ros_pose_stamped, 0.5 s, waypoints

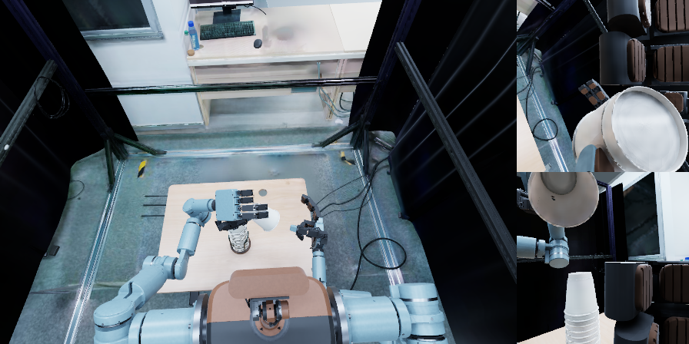R 385 -128 402, 22 96 18, -89 12 44, 144, tips -79 -43 124, -125 -203 92, -100 -216 87, -14 -82 62, 5 -92 53. L 371 18 496, 26 -68 -69, 0 -71 70, 54, tips -69 72 108, -83 142 115, -58 148 113, -12 82 61, 8 92 53. Camera -102 13 1444, 57 -1 -82, -5 -100 -2
right_pose: {position: {x: 0.3849, y: -0.1281, z: 0.4024}, orientation: {x: -0.273, y: 0.580, z: 0.604, w: 0.474}}
right_gripper: {position: 0.1442}
right_thumb: {thumb_x: -0.0791, thumb_y: -0.0427, thumb_z: 0.1237}
right_index: {index_x: -0.1250, index_y: -0.2031, index_z: 0.0921}
right_middle: {middle_x: -0.1001, middle_y: -0.2164, middle_z: 0.0868}
right_ring: {ring_x: -0.0142, ring_y: -0.0816, ring_z: 0.0615}
right_little: {little_x: 0.0055, little_y: -0.0918, little_z: 0.0526}
left_pose: {position: {x: 0.3715, y: 0.0184, z: 0.4962}, orientation: {x: 0.917, y: 0.052, z: 0.123, w: 0.376}}
left_gripper: {position: 0.0544}
left_thumb: {thumb_x: -0.0686, thumb_y: 0.0721, thumb_z: 0.1077}
left_index: {index_x: -0.0833, index_y: 0.1416, index_z: 0.1153}
left_middle: {middle_x: -0.0578, middle_y: 0.1479, middle_z: 0.1132}
left_ring: {ring_x: -0.0121, ring_y: 0.0825, ring_z: 0.0613}
left_little: {little_x: 0.0082, little_y: 0.0917, little_z: 0.0528}

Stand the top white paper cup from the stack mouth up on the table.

right_pose: {position: {x: 0.3570, y: -0.0672, z: 0.4239}, orientation: {x: -0.287, y: 0.481, z: 0.727, w: 0.397}}
right_gripper: {position: 0.1447}
right_thumb: {thumb_x: -0.0787, thumb_y: -0.0428, thumb_z: 0.1236}
right_index: {index_x: -0.1254, index_y: -0.2037, index_z: 0.0914}
right_middle: {middle_x: -0.1006, middle_y: -0.2172, middle_z: 0.0859}
right_ring: {ring_x: -0.0142, ring_y: -0.0817, ring_z: 0.0618}
right_little: {little_x: 0.0055, little_y: -0.0919, little_z: 0.0528}
left_pose: {position: {x: 0.3715, y: 0.0185, z: 0.4964}, orientation: {x: 0.917, y: 0.051, z: 0.122, w: 0.377}}
left_gripper: {position: 0.0412}
left_thumb: {thumb_x: -0.0688, thumb_y: 0.0721, thumb_z: 0.1078}
left_index: {index_x: -0.0836, index_y: 0.1423, index_z: 0.1154}
left_middle: {middle_x: -0.0578, middle_y: 0.1480, middle_z: 0.1131}
left_ring: {ring_x: -0.0121, ring_y: 0.0824, ring_z: 0.0611}
left_little: {little_x: 0.0082, little_y: 0.0917, little_z: 0.0529}
